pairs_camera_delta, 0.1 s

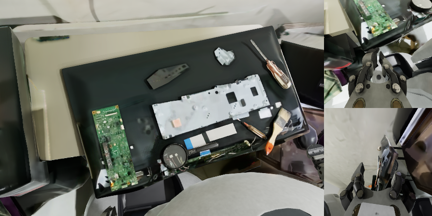R 519 119 945, -19 -97 16, -9 18 98, 81. L -142 291 824, 7 -73 68, 97 22 13, 0. Camera 911, 18 -18 -97

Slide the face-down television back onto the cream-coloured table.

R: position x=-7 y=-3 z=+21 rotation rx=-0.1 ry=-0.9 rz=+0.1 grip=-1 | L: position x=-2 y=+0 z=+12 rotation rx=+0.3 ry=-0.3 rz=+0.3
